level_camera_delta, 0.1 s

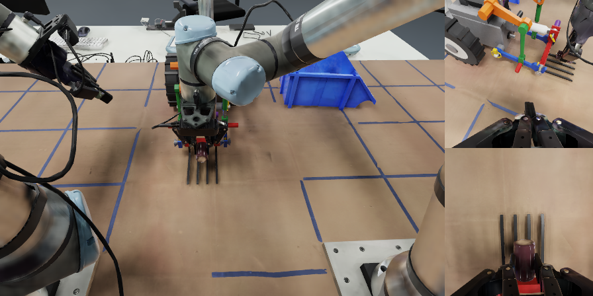R -48 482 485, 0 100 1, -100 0 -3, 28. L -276 351 529, 56 80 23, 42 -3 -91, 0. Camera 562, 1 70 71, 100 -1 0

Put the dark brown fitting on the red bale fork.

R499502499500500500472 L500500500500500500499
